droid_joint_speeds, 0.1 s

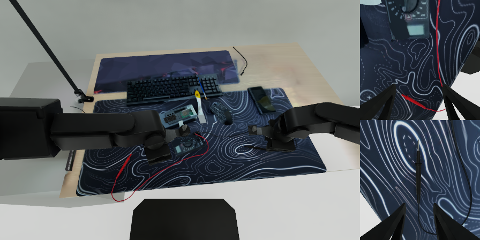R joints -43 54 80 -90 -39 35 55, 441 -299 52, 1 0 -100, 99 -15 1, 40. L joints 51 -33 -95 108 52 10 -77, 402 98 91, 0 1 -100, -94 -33 0, 67. Torso joints 40. Base. Camera 221 25 601, 51 0 -86, 0 -100 0

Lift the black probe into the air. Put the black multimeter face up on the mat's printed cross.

[0.00, 0.00, 0.00, 0.00, 0.00, 0.00, 0.00, 0.60, 0.06, 0.63, 0.10, -0.40, 0.11, 0.14, -0.17, 0.16, 0.000, 0.000, 0.000, 0.00]
